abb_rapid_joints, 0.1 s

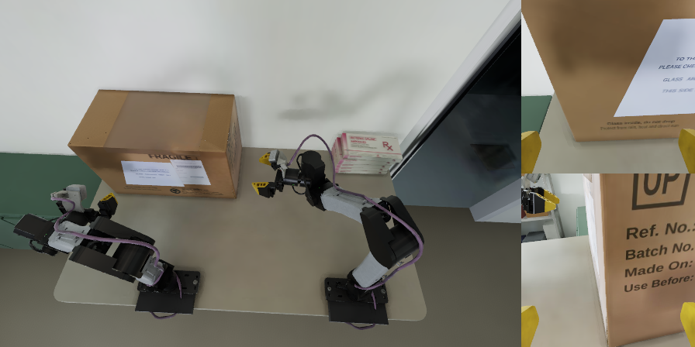R joints 31 97 51 35 -48 -7, 320 26 222, 18 97 -13, 98 -19 -2, 94. L joints 76 79 47 -23 69 53, 220 547 199, 96 -4 -29, -4 -100 1, 93. Camera -128 6 938, 53 2 -85, 4 -100 1
T_ROB_R: MoveAbsJ [31.1,96.9,50.8,35.3,-47.7,-7.0], vmax, fine, tool0;
T_ROB_R: g_MoveTo 93.5;
T_ROB_L: MoveAbsJ [75.7,79.3,46.8,-23.0,69.3,53.0], vmax, fine, tool0;
T_ROB_L: g_MoveTo 93.4;

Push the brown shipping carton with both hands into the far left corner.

T_ROB_R: MoveAbsJ [30.9,96.1,50.7,34.5,-49.0,-7.7], vmax, fine, tool0;
T_ROB_R: g_MoveTo 94.2;
T_ROB_L: MoveAbsJ [76.2,79.1,48.2,-24.4,69.6,53.7], vmax, fine, tool0;
T_ROB_L: g_MoveTo 94.1;
